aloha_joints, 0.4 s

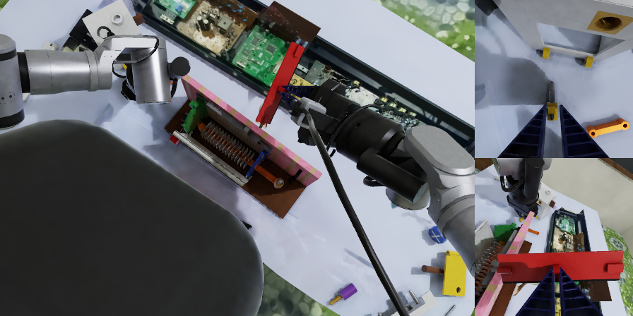R joints -73 -55 96 -83 -5 -29 -60, 415 -4 259, 11 89 -43, 89 10 44, 8. L joints -34 40 -56 -77 27 76 -36, 329 323 27, 10 40 -91, 97 -24 0, 20. Camera 145 -71 989, 15 10 -98, 54 -84 0
[-0.590, 0.695, -0.979, -1.345, 0.475, 1.326, -0.631, 0.19, -1.271, -0.960, 1.674, -1.443, -0.090, -0.502, -1.054, 0.08]

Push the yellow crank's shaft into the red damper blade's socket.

[-0.589, 0.725, -0.972, -1.409, 0.487, 1.364, -0.638, 0.00, -1.271, -0.960, 1.674, -1.443, -0.090, -0.502, -1.054, 0.00]
